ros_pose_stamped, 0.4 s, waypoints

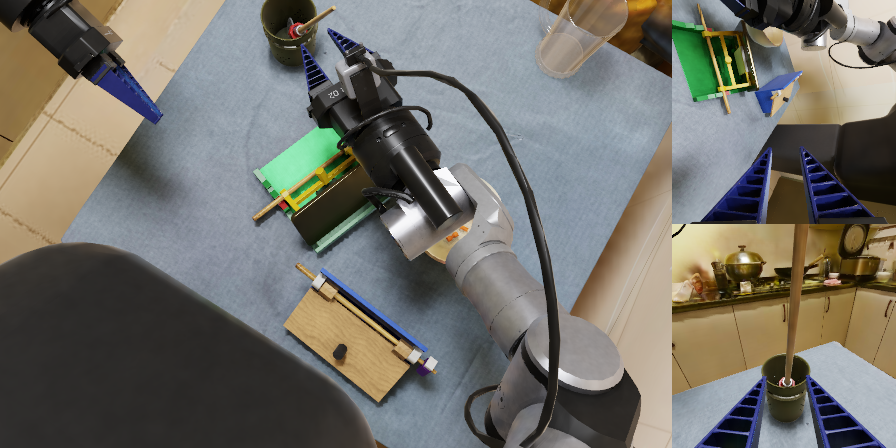R 474 158 160, 45 89 -11, 89 -45 2, 40. L 266 252 242, -12 -89 -44, -31 -39 87, 30. Camera 167 -56 904, 14 9 -99, 52 -85 0
right_pose: {position: {x: 0.4739, y: 0.1581, z: 0.1602}, orientation: {x: -0.632, y: -0.396, z: -0.570, w: 0.345}}
right_gripper: {position: 0.0404}
left_pose: {position: {x: 0.2656, y: 0.2521, z: 0.2423}, orientation: {x: 0.834, y: -0.165, z: 0.030, w: 0.526}}
left_gripper: {position: 0.0302}

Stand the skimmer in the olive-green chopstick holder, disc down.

right_pose: {position: {x: 0.4611, y: 0.1343, z: 0.1635}, orientation: {x: -0.633, y: -0.393, z: -0.569, w: 0.347}}
right_gripper: {position: 0.0406}
left_pose: {position: {x: 0.2656, y: 0.2522, z: 0.2423}, orientation: {x: 0.834, y: -0.164, z: 0.029, w: 0.526}}
left_gripper: {position: 0.0314}
